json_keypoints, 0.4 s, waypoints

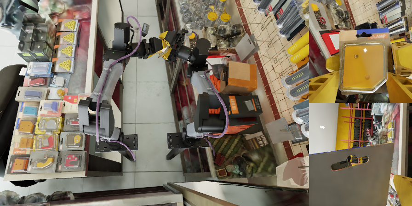R 372 -50 308, 46 89 3, 7 -1 -100, 93. L 346 -41 312, 25 -93 -28, -32 -35 88, 66. Camera -156 24 994, 35 -4 -94, -5 -100 3
{"right": {"points": [317.6, -156.3, 304.5, 368.7, -49.2, 363.7, 376.3, -49.9, 251.4]}, "left": {"points": [315.6, 70.2, 344.8, 332.4, -56.1, 349.3, 359.9, -25.9, 273.8]}}

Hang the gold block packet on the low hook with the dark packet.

{"right": {"points": [320.4, -155.2, 292.0, 364.6, -54.3, 365.8, 380.4, -43.1, 254.5]}, "left": {"points": [326.8, 86.7, 320.1, 341.2, -36.5, 340.5, 361.4, -23.1, 269.7]}}
